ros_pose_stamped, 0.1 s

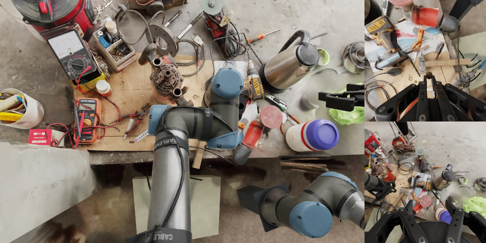R 377 -332 419, 46 -1 -89, 1 -100 2, 88. L 450 -66 139, -6 -10 -99, -83 56 -1, 16. Camera 337 185 908, 13 -19 -97, -28 -95 14
right_pose: {position: {x: 0.3767, y: -0.3318, z: 0.4191}, orientation: {x: 0.972, y: 0.009, z: 0.236, w: 0.008}}
right_gripper: {position: 0.0875}
left_pose: {position: {x: 0.4505, y: -0.0661, z: 0.1393}, orientation: {x: 0.469, y: -0.881, z: 0.031, w: 0.050}}
left_gripper: {position: 0.0165}

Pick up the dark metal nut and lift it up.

right_gripper: {position: 0.0876}
left_pose: {position: {x: 0.4427, y: -0.0873, z: 0.1844}, orientation: {x: 0.469, y: -0.870, z: 0.077, w: 0.128}}
left_gripper: {position: 0.0000}
